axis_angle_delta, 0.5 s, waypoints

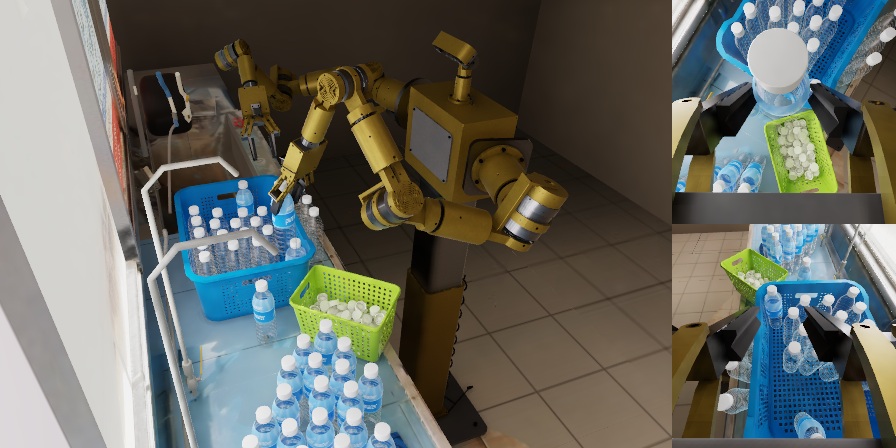R 493 -178 384, 5 77 -64, 100 -7 -1, 46. L 518 144 403, 20 -37 -91, -87 -49 0, 56. Camera 782 1238 1110, -28 -77 -56, -94 34 0

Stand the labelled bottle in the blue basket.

right position: -3.5 11.1 8.1; rotation: -0.04 -0.05 1.00 7.8; gripper: 4.8
left position: -6.3 -12.8 -1.1; rotation: 0.02 0.00 -1.00 21.2; gripper: 4.2
